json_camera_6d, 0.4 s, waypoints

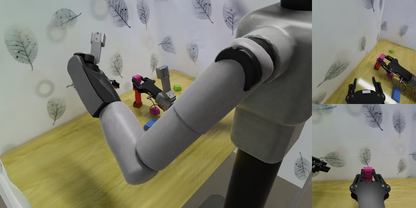R -78 -104 1070, -68 -52 51, 73 -38 58, 31. L -191 -69 968, 5 13 99, 100 3 -5, 58. Camera 632, 0 -84 -54
{"right": {"position": [-0.078, -0.104, 1.070], "rotation": [0.108, -0.764, -0.636, 0.726, -0.377, 0.576], "gripper": 0.031}, "left": {"position": [-0.191, -0.069, 0.968], "rotation": [0.036, -0.991, 0.128, 0.998, 0.029, -0.052], "gripper": 0.058}}

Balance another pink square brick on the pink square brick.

{"right": {"position": [-0.079, -0.103, 1.071], "rotation": [0.111, -0.764, -0.636, 0.725, -0.375, 0.577], "gripper": 0.028}, "left": {"position": [-0.191, -0.069, 0.968], "rotation": [0.036, -0.991, 0.127, 0.998, 0.029, -0.053], "gripper": 0.058}}
